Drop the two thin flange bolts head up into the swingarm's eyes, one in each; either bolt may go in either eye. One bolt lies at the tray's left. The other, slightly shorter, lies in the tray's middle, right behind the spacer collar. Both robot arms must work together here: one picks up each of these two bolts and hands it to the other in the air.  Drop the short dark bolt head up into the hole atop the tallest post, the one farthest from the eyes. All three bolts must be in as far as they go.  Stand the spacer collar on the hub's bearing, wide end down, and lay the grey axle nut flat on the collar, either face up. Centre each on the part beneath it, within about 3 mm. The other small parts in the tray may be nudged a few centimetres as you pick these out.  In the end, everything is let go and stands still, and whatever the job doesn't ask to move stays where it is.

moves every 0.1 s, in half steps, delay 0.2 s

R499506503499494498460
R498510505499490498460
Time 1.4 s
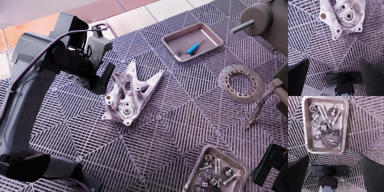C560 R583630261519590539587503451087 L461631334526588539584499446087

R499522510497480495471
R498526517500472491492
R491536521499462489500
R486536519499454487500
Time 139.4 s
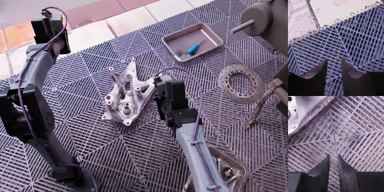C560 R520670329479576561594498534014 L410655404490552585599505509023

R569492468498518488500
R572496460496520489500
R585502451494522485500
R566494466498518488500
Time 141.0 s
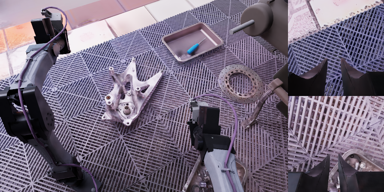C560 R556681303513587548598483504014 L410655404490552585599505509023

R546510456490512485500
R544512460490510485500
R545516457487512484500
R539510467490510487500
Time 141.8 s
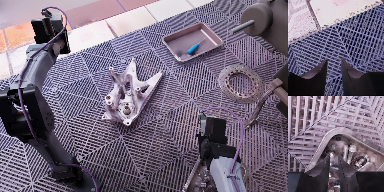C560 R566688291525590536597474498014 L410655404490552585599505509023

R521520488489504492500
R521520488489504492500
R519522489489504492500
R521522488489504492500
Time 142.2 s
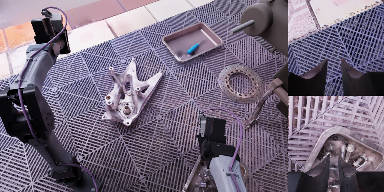C560 R567690290527591533596472499014 L410655404490552585599505509023

R519520489489504492500
R517516490492504493500
R517512493493504492500
R515510494494502494500
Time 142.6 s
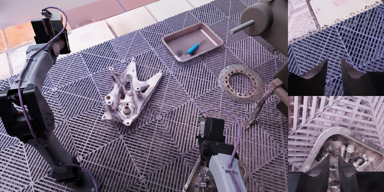C560 R568692289528591530595470500014 L410655404490552585599505509023

R514510492494502494500
R514510492495504496500
R514510492495504496500
R512508493495504496500
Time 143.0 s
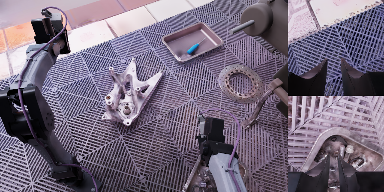C560 R569692289529591529595469501014 L410655404490552585599505509023

R512508493494504497500
R512508493495504496500
R512508493495504496500
R512506493495504496500
R512506493495504496500
R512506493495504496500
R512506493495504496500
R512506493495504496500
R510506494495504496500
R507504496
R503502498
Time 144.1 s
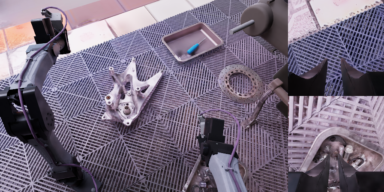C560 R570693289530591528595468500014 L410655404490552585599505509023

hold
hold
hold
R503506498497500499500
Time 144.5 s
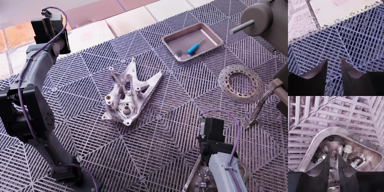C560 R570693288532591527594467500014 L410655404490552585599505509023

R503510496495498498500
R503510496
R504510495495498498500
R504510495494498497500
R504512495494498497500
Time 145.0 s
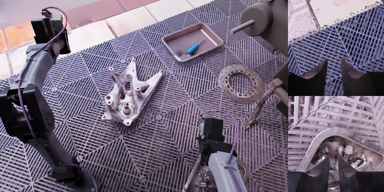C560 R570695288532591525594467501014 L410655404490552585599505509023

R504510495495498498500
R503504498
hold
hold
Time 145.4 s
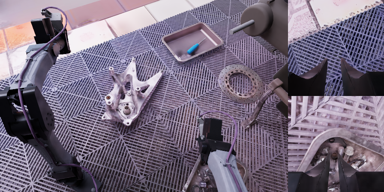C560 R571697287532592523594466502014 L410655404490552585599505509023

hold
hold
R502504499497500499500
R503508498
R503510498496500497500
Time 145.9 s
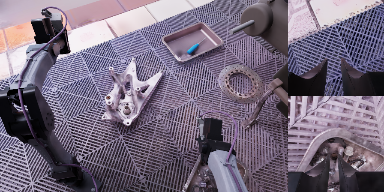C560 R571697287533592522594466503014 L410655404490552585599505509023

R503508498
R504506500496498497500
R504506500
R503504501
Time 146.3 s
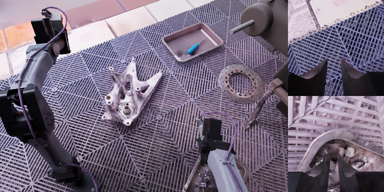C560 R572698286533592520594466504014 L410655404490552585599505509023

hold
hold
hold
R501498502502500499487
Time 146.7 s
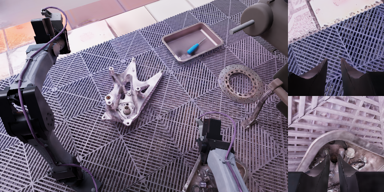C560 R572699286533592519594465505014 L410655404490552585599505509023

R501498502502500499487
R501500502502500499492
R501500502502500499492
R501500502500500500492
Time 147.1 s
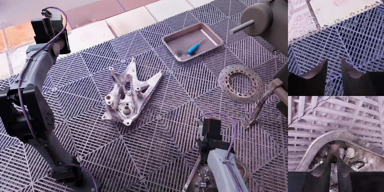C560 R572699286533592519594465505009 L410655404490552585599505509023

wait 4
R496488505505502502492
R490476508512502505492
R480450518521502509492
R469426526533504514492
R456418548543500515492
R445426565545496516492
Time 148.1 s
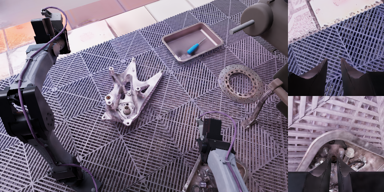C560 R571697287532592522594466504009 L410655404490552585599505509023

R444442568540494514492
R434448571538490515492
R431444577540488514492
R427438582542488513492
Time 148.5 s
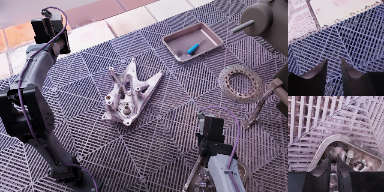C560 R567690294528588538596470499009 L410655404490552585599505509023

R424434581542486513492
R423430579542486513492
R420430579541486516492
R436438558531490515492
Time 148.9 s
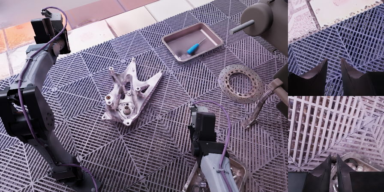C560 R558687305522582553597474500009 L410655404490552585599505509023

R434438555531488515492
R428438560533488514492
R415434565536484515492
R430444551527486515492
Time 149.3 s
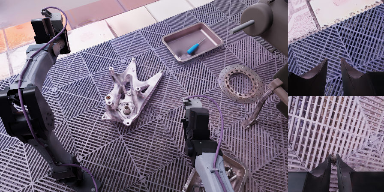C560 R551682313516574565597478502009 L410655404490552585599505509023

R428446547525486516492
R421446551528486517492
R406442557530484517492
R422456541522486515492
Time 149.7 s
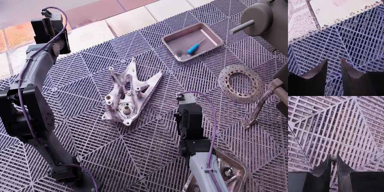C560 R542676321509565575598481505009 L410655404490552585599505509023

R424458536520486516492
R418452538523484517492
R402446543526480518492
R419454531520484516492
